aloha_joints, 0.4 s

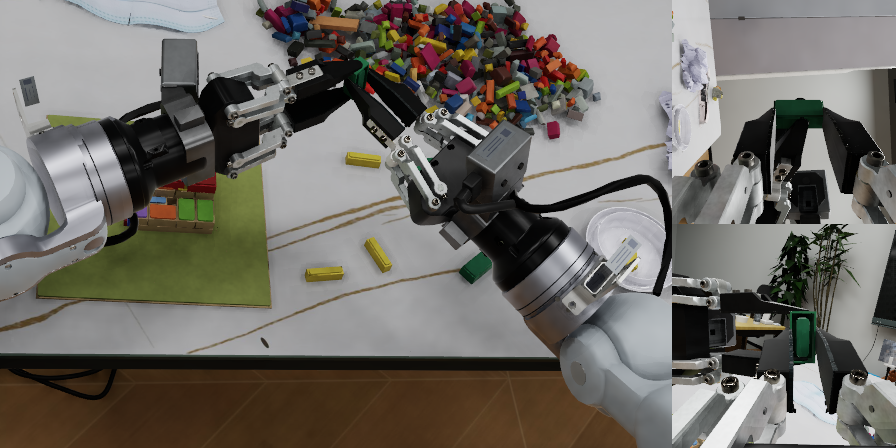R joints 16 12 -74 88 84 46 -29, 589 -294 188, 70 67 24, 65 -74 17, 16. L joints 3 -80 37 -73 -144 15 5, 591 -282 186, 32 -93 18, -7 17 98, 31. Camera -15 -13 854, 55 -28 -78, -16 -96 23
[0.053, -1.398, 0.654, -1.273, -2.519, 0.265, 0.081, 0.31, 0.273, 0.211, -1.300, 1.542, 1.472, 0.802, -0.513, 0.16]

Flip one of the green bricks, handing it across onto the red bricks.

[0.053, -1.398, 0.654, -1.273, -2.519, 0.266, 0.081, 0.22, 0.259, 0.209, -1.283, 1.543, 1.469, 0.797, -0.514, 0.02]
